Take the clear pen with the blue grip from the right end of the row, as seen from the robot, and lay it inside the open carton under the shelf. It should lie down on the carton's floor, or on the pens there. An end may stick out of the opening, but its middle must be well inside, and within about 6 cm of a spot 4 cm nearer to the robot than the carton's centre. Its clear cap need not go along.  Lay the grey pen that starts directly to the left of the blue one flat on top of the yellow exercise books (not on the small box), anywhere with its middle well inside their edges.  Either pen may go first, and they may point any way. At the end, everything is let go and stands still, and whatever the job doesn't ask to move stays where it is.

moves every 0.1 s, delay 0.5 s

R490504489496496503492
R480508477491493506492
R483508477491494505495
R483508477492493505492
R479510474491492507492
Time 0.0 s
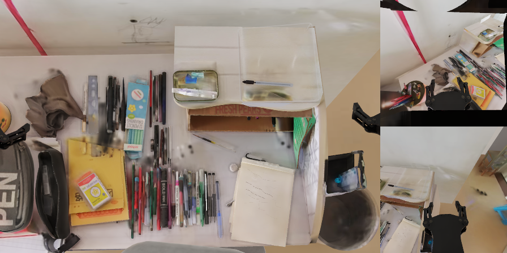C574 R591731326487557581598497517072e576724202 L403739319543558569586496450072e399713199

R483509477491493505495
R483508476491493505491
R478509473490492506492
R481510477491493505495
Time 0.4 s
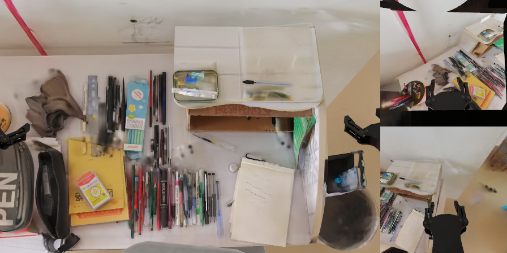C574 R584734318476563573596507526064e580722199 L403739319543558569586496450072e399713199

R480510477491493506491
R478510473490492507492e522481488
R481510476491493505495e523480489
R484513476490493504492
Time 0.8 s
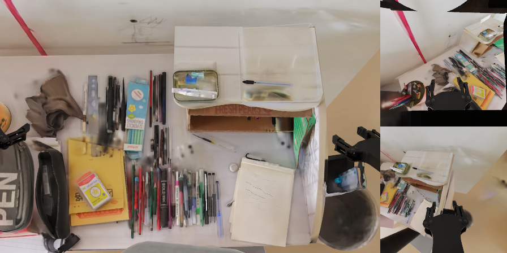C574 R576737308463569561592519534053e586719195 L403739319543558569586496450072e399713199

R477512474489491507492
R481511478491493506495
R480514482491495503493
R474517483491496503494e523477502
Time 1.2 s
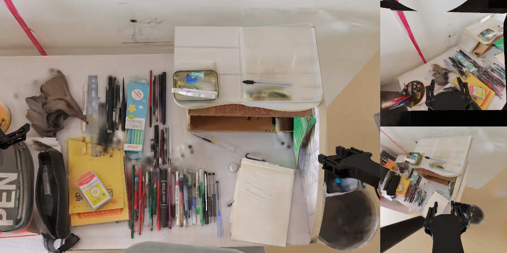C574 R567740299450572548585532541043e592713191 L403739319543558569586496450072e399713199

R480518484492496501500
R478518491494500500500
R473520497494505498500
R473520495495504497500e505497506
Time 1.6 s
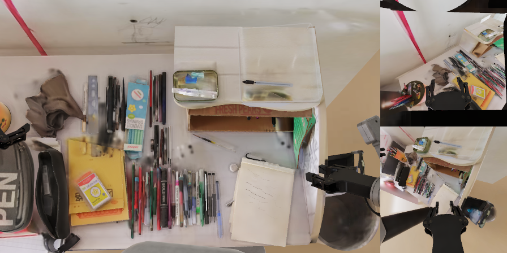C574 R559743290440573533578544544034e599707190 L403739319543558569586496450072e399713199

R472520497496504497495
R471521501496505497495
R467520502495504498500e488517514
R479511501497502499500e499505512
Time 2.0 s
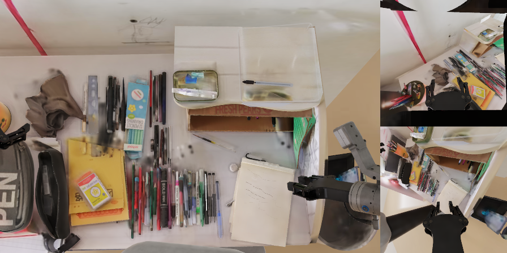C574 R549750286439575526577550540030e605702191 L403739319543558569586496450072e399713199

R480512502498503499500
R477519503497504497500
R466520502495505499500
R479511502497503500500e493508510
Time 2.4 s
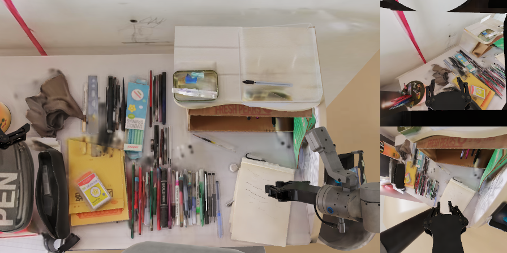C574 R538759285445579525582548530025e602706194 L403739319543558569586496450072e399713199

R479511501497502500495e498504512
R479519502496504496495
R470519502496505498500
R478512502498503500500e495505512
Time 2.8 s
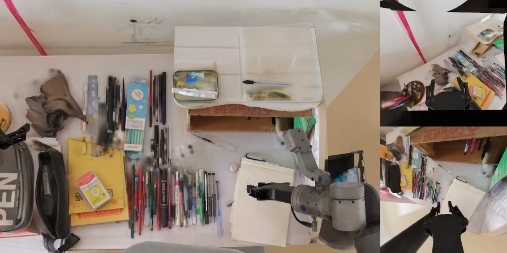C574 R530766286449583525586546523025e596712197 L403739319543558569586496450072e399713199

R483510501498502500500e505499515
R488512501498502498500
R485510500498502499500
R487508501498502499500e500501512
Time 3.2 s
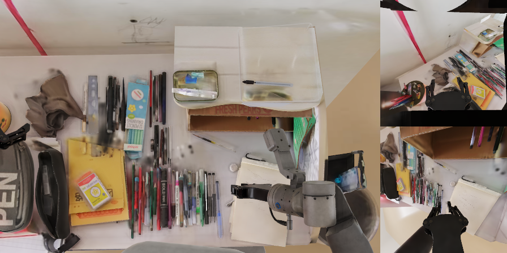C574 R521772287453585523588544515021e591717201 L403739319543558569586496450072e399713199

R490506501e505498514
R495505501499500498500
R495505500
R493504501499501500500
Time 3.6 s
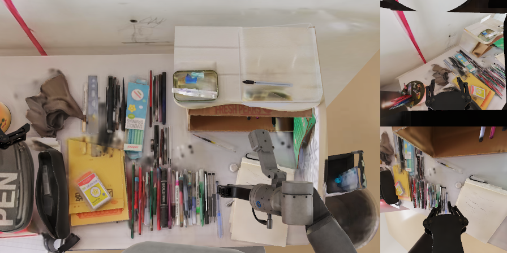C574 R514777287455586523589544510021e588719205 L403739319543558569586496450072e399713199

R494504501e503499508
R495504501499501500500e504498509
R497504500
R498502500
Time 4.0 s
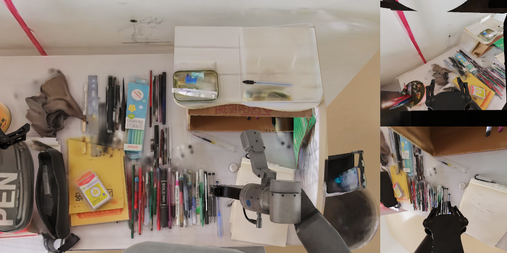C574 R511779288457587522590543508021e588719209 L403739319543558569586496450072e399713199

hold
hold
hold
hold
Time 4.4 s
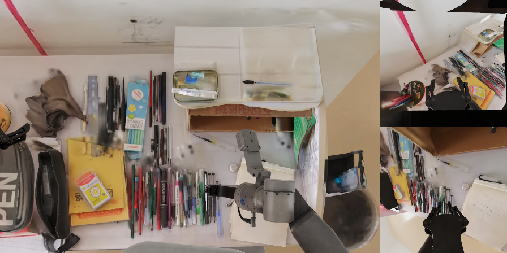C574 R508781288457588521590543506021e587720211 L403739319543558569586496450072e399713199

R499503499
R499505498
R498506497500501499500
R498506497
R497507497
R498505498
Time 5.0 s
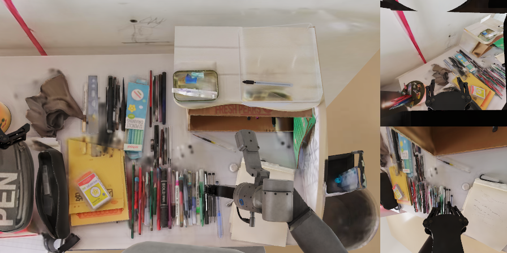C574 R508781288457588521590543506021e587720211 L403739319543558569586496450072e399713199

R498505498e503498503
R498505499e503498503
R500506499
R499506500
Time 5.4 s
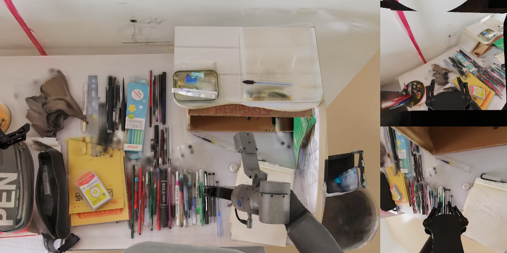C574 R507783288458588522591542505021e586720211 L403739319543558569586496450072e399713199

R500500500
R500500500
hold
hold
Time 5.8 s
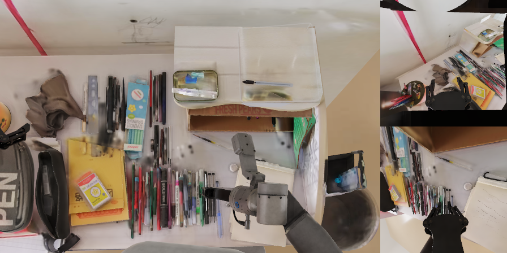C574 R506785287458588522591542505020e587720212 L403739319543558569586496450072e399713199

R503501500
R505501500
R508501500
R510500501
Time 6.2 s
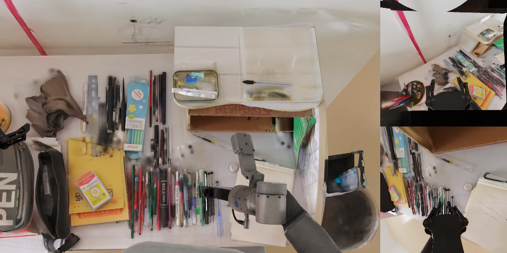C574 R506785288458588522591542505019e586720212 L403739319543558569586496450072e399713199

R509500500
R507500500
R504494499
R502488499
R504492500501502495500
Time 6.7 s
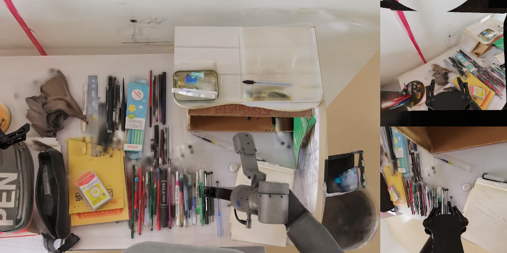C574 R508786288458588522591542505019e587720212 L403739319543558569586496450072e399713199

R507499499501503488500
R503501497500503486500
R500501497499503487500
R502500499500503487500
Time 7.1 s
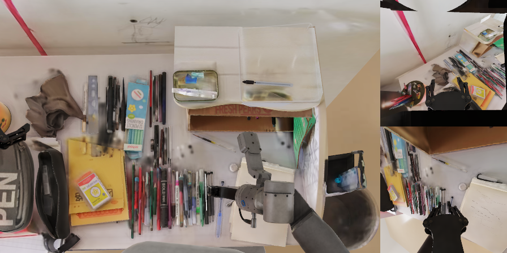C574 R510784288458588522591542505019e588719212 L403739319543558569586496450072e399713199

R502500499500503487500
R503501499500503486500
R503502499500503486500
R519503505501501485500e537442597
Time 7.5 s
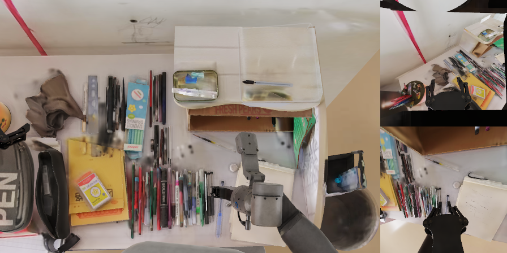C574 R513784287476594524597525501019e585721213 L403739319543558569586496450072e399713199

R525503507502501488500e518462554
R517499510503499494500
R502500501
hold
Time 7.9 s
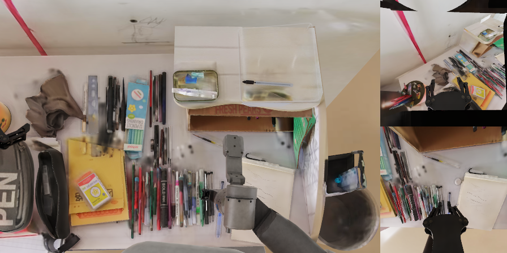C574 R510784285490597523599512496019e583720224 L403739319543558569586496450072e399713199

hold
R501502499500502500500
R501505498500505500500
R501506498499505500500
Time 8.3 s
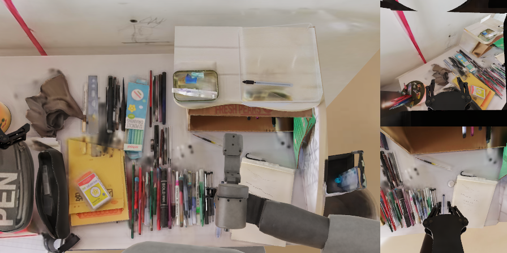C574 R515784287501597525600500495019e590707245 L403739319543558569586496450072e399713199

R500506498
R500506500e501492510
R499505500e501490513
R500503502
R499504501
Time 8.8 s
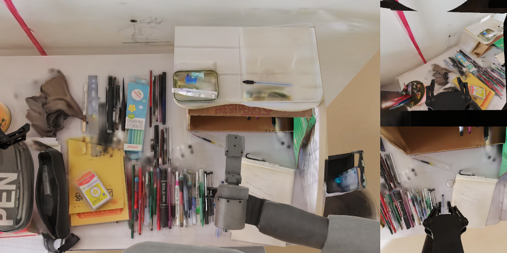C574 R516786287502597524600500491019e590707246 L403739319543558569586496450072e399713199

R499505500
R500505500e500492510
R500500500
hold
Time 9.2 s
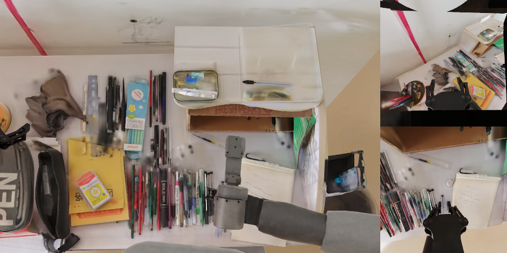C574 R516788286503597524599500490019e590705249 L403739319543558569586496450072e399713199

hold
hold
R500502499500501500494
R500504499500501500494e499501500
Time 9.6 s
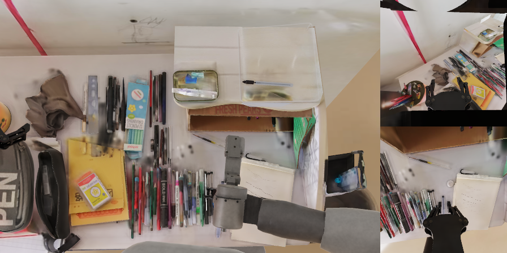C574 R516788287503597524599500490019e589704251 L403739319543558569586496450072e399713199

R499504499500500500490
R499503499500499500492
R499502498500499500493
R499501499500500500495e500495505
R499501499499500500495e500495505
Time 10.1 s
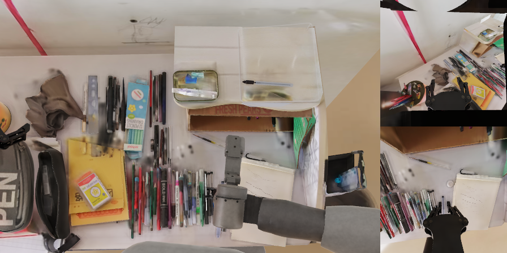C574 R516789287503597524599500489016e589703252 L403739319543558569586496450072e399713199

R499501499499499500495
R499501499500500501504
R499494499
R500487498
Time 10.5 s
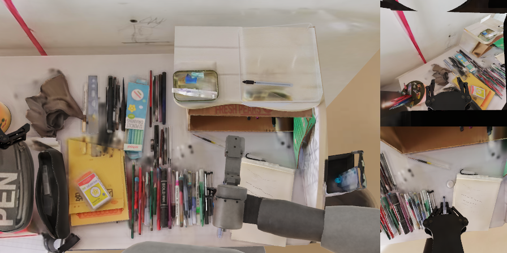C574 R516789287503597525599500489007e589703252 L403739319543558569586496450072e399713199

R500481500
R500477502e504482514
R499485503e502484513
R501493505
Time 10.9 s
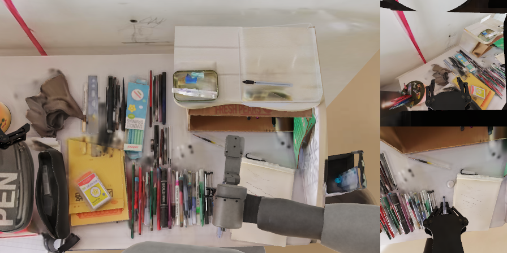C574 R516789287503597524599500489007e589701253 L403739319543558569586496450072e399713199

hold
hold
hold
R500500506502492496500
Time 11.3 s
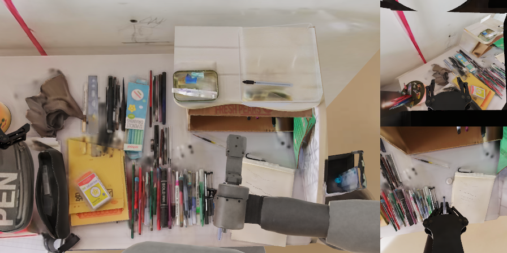C574 R516782286502597523599500489007e591698255 L403739319543558569586496450072e399713199

R500500512504485492500
R499499515505483490500
R500498515505484490500e484480525
R499498516505484490500e484477527
R501498519505482490500
R500499517505482490500
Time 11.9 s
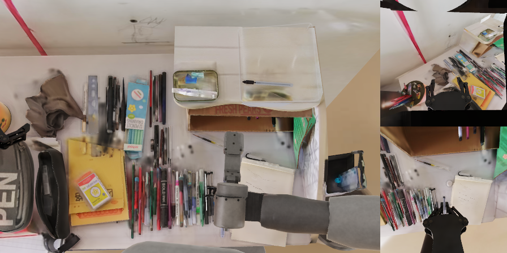C574 R516782288504597526600497497007e590695258 L403739319543558569586496450072e399713199

R500499516505483490500
R499498515505483490500e482480519
R499498516505484491500e481477519
R500497518506483490500
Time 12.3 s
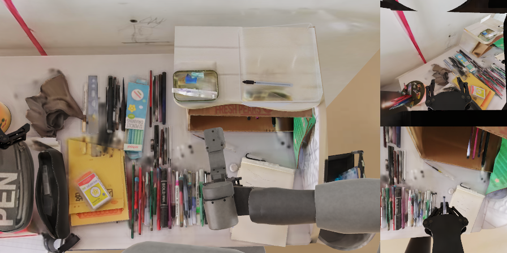C574 R516781293510594534596482520007e584689266 L403739319543558569586496450072e399713199

R500498517505483490500
R499500515504483490500
R499499516505483490500e485485510
R500499515505483490500e486487509
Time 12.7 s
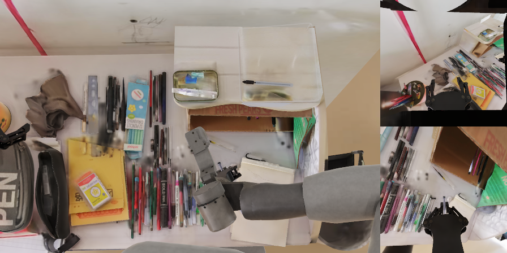C574 R515781299513590543586468541007e578684272 L403739319543558569586496450072e399713199

R500498516505482490500
R500499516505483491500
R500500518505483491500
R500502522507483492500e503506497
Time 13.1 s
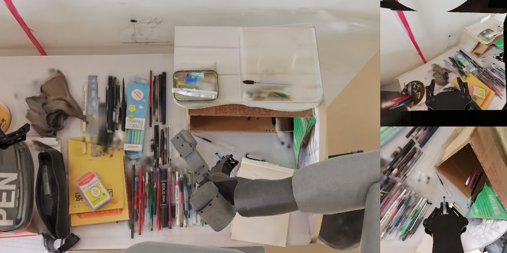C574 R515781305513584552568454557007e572679276 L403739319543558569586496450072e399713199

R500502526509484493500e509512494
R503507524508486495500
R502507527509485495500
R503506528507489496500e505509496
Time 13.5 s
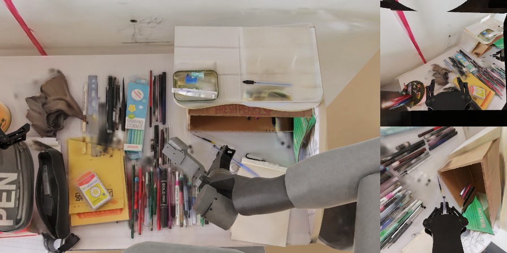C574 R515781312510579561545442568007e568675279 L403739319543558569586496450072e399713199

R502503526504494497500e510512493
R503504518501498499500
R500502515
R500501514e505508495
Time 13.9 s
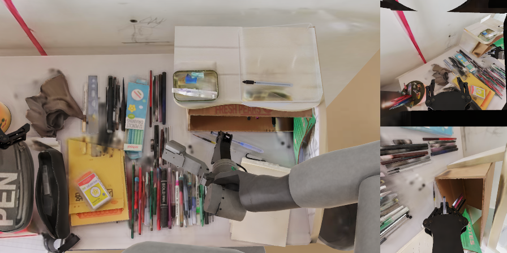C574 R514782322500570572523430568007e569677278 L403739319543558569586496450072e399713199

R499500513e506511494
R501503508
R500501507
R499500506
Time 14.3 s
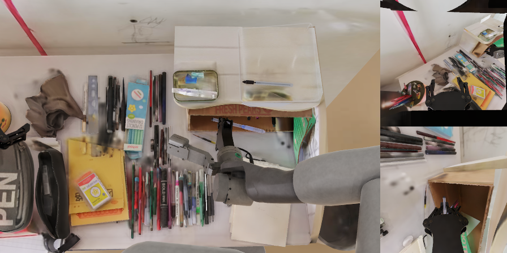C574 R515784332496566575514426566007e571679277 L403739319543558569586496450072e399713199

R497501505e502508496
R497503505e502510495
R501506503
R500504503
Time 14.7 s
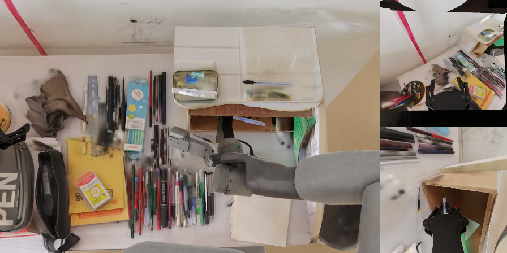C574 R515784336496566575514426566007e572681275 L403739319543558569586496450072e399713199

R498501502
R497501500
R498500499
R498500499
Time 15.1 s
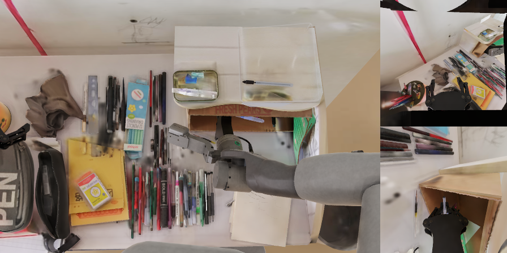C574 R515785338496566575514426566007e572683275 L403739319543558569586496450072e399713199

R498500499
hold
hold
hold
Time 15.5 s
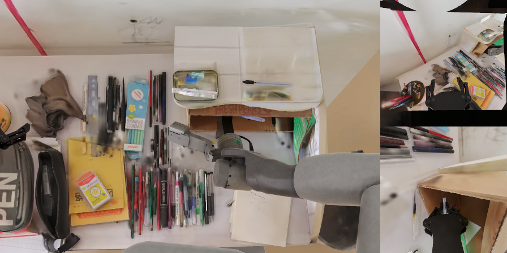C574 R515785339496566575514426566007e572684275 L403739319543558569586496450072e399713199

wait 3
R500499501500500500514
R500498502500500500506
R500497502500500500508
R501496501
R501495488
R501495474e516508490
R499496464496503502500e520511487
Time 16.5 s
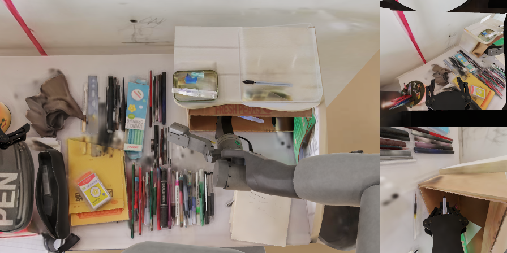C574 R515785339496566575514426565012e572684274 L403739319543558569586496450072e399713199

R499496461493507504500
R498494468493507504500
R497495468492508507500
R498494467490511509500
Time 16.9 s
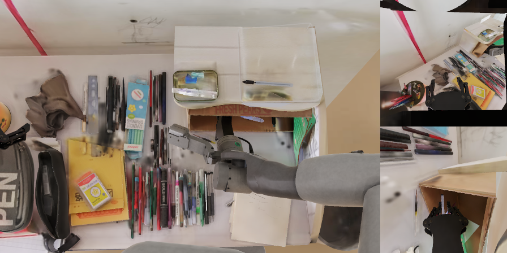C574 R515783336496565576514425565017e574683274 L403739319543558569586496450072e399713199

R497497473490512511500
R495499483492512512500
R496501487492513512500
R496501487491513512500
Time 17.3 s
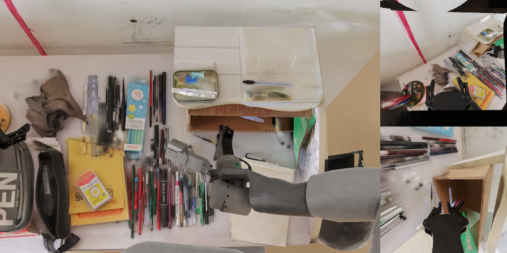C574 R515781322499571570523432569017e581687269 L403739319543558569586496450072e399713199

R496501487492512512500
R496500487492512512500
R497501486492512511500
R497500487492513511500
